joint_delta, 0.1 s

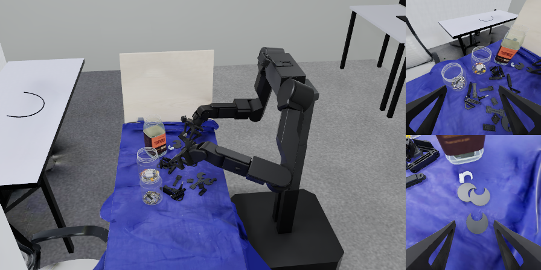R joints -6 14 7 -92 -16 12 62, 444 -200 33, 54 20 -82, 33 -94 -1, 72. L joints 27 -45 -27 97 53 -10 -42, 513 238 233, 71 -49 -50, -56 -83 0, 99. Camera 528 1575 1260, -8 -82 -56, -100 10 0

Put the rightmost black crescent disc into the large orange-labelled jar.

R498502500526503505480501 L500500500500500500500501
